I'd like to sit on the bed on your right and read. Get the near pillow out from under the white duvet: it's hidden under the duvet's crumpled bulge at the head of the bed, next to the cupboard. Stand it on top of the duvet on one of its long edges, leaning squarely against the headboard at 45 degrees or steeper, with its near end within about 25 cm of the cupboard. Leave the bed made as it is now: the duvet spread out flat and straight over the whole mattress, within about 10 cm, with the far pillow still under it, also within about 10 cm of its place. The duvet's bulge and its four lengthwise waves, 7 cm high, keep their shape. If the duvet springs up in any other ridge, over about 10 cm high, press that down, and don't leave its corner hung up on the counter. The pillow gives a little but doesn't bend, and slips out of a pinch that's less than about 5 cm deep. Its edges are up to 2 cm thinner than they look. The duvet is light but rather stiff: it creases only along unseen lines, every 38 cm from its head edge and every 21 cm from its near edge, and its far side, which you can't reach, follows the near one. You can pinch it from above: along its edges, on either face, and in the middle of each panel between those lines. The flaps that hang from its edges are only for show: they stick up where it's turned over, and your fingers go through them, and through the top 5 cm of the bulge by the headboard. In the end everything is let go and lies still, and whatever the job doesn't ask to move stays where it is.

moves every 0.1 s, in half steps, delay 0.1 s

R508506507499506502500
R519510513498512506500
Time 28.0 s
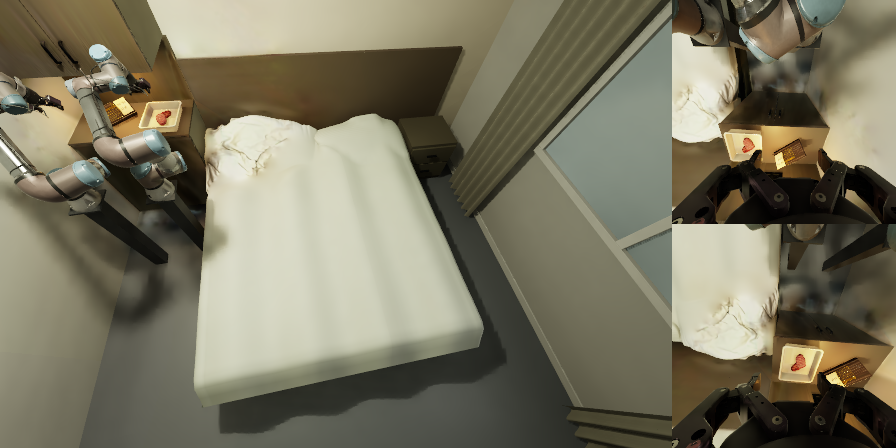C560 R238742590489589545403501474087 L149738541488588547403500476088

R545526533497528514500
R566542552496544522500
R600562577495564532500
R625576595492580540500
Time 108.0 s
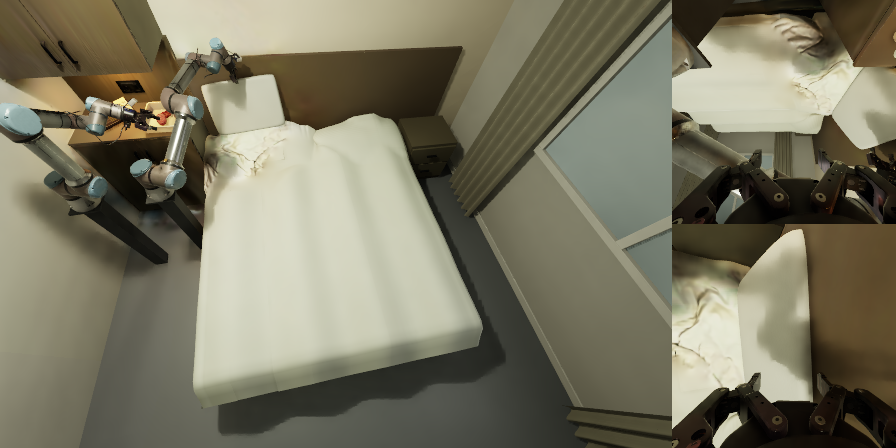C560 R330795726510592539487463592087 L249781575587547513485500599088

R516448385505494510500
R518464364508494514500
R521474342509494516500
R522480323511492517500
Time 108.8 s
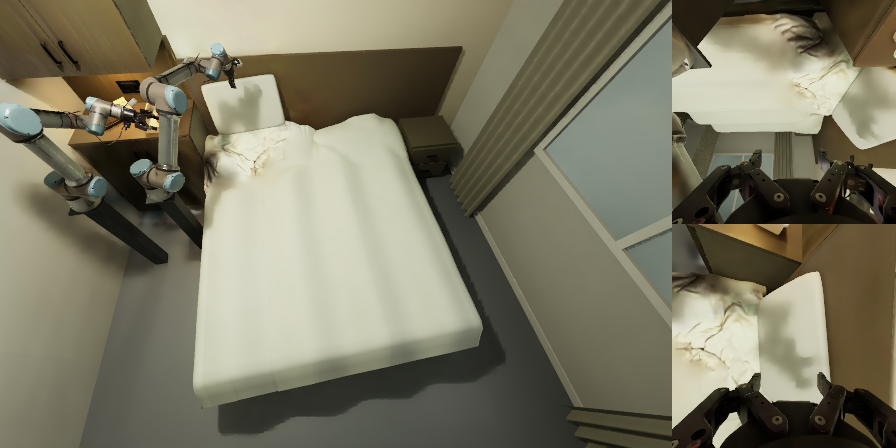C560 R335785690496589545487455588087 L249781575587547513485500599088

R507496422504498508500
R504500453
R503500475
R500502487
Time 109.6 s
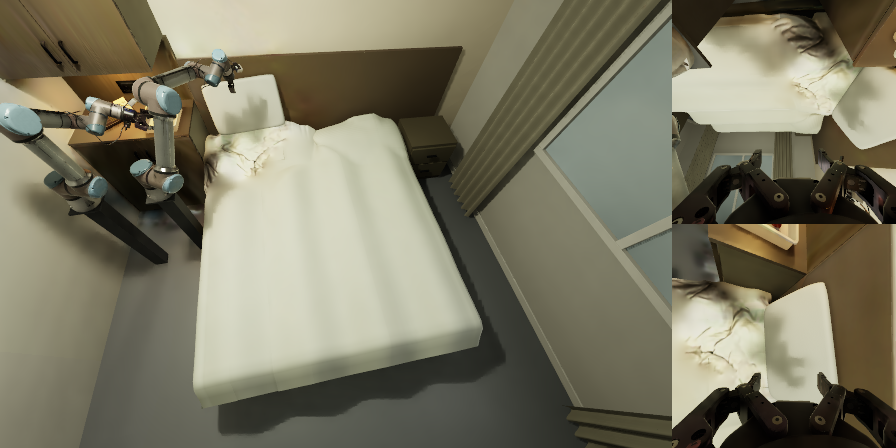C560 R336784680493588546488453587087 L249781575587547513485500599088

hold
hold
hold
hold
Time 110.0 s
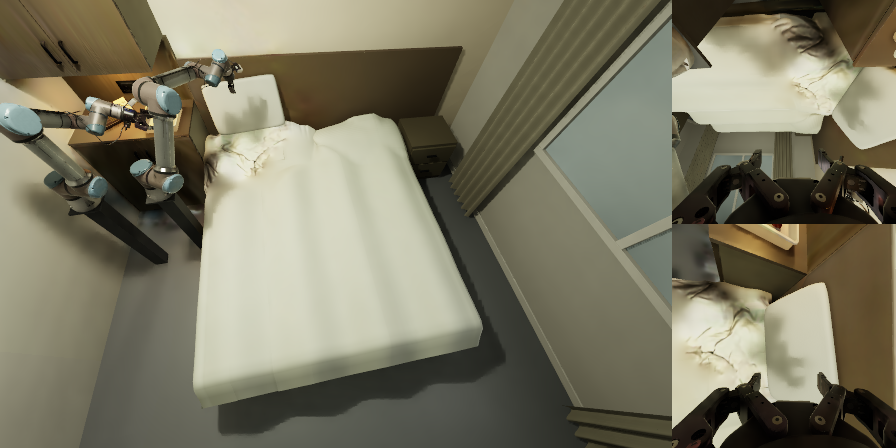C560 R336785680493588546488453587087 L249781575587547513485500599088

hold
hold
hold
hold
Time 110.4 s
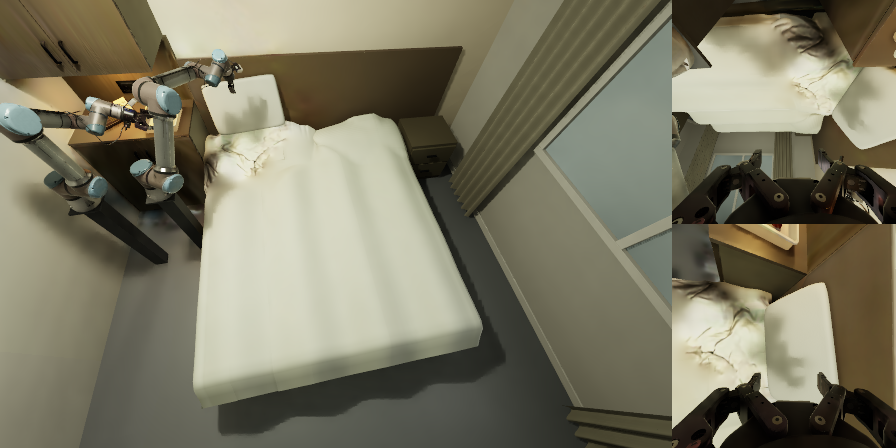C560 R336785680493588546488453587087 L249781575587547513485500599088

hold
hold
hold
hold
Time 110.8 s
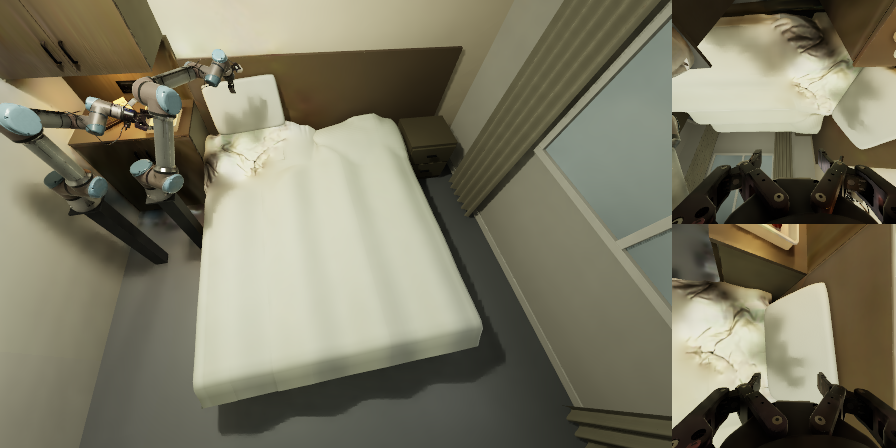C560 R336784680493588546488453587087 L249781575587547513485500599088

done
